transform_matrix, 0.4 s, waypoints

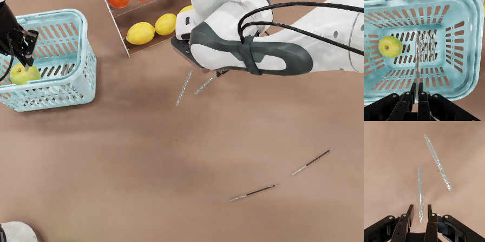R 523 45 36, 0 1 -100, 67 75 1, 28. L 431 494 217, -10 1 -100, 7 -100 -2, 10. Camera 7 -2 851, 39 14 -91, 8 -99 -12
right matrix: -0.746 0.666 0.005 0.523 0.666 0.746 0.006 0.045 0.000 0.007 -1.000 0.036; gripper: 0.028
left matrix: 0.993 0.068 -0.099 0.431 0.069 -0.998 0.010 0.494 -0.098 -0.017 -0.995 0.217; gripper: 0.010

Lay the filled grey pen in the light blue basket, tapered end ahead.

right matrix: -0.750 0.661 -0.003 0.521 0.661 0.750 0.003 0.045 0.004 0.001 -1.000 0.031; gripper: 0.029
left matrix: 0.993 0.082 -0.086 0.451 0.081 -0.997 -0.009 0.525 -0.087 0.002 -0.996 0.140; gripper: 0.000
